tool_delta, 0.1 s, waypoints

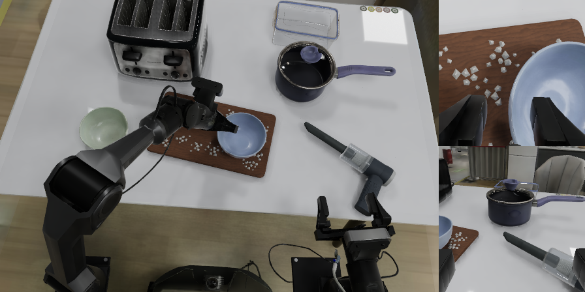R 285 697 173, -6 13 99, 100 -4 6, 87. L 13 788 413, 39 85 36, 85 -19 -48, 31. Camera 873, 2 92 40, 100 -2 0

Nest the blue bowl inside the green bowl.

R500500500 L496501514500501501496
